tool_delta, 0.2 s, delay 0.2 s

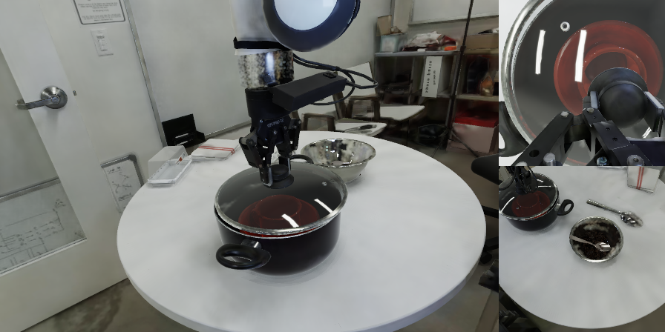R 21 242 471, 1 100 -2, -73 0 -68, 45. Camera 400, -5 42 91, 99 12 0

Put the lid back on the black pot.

R495501515500498500460
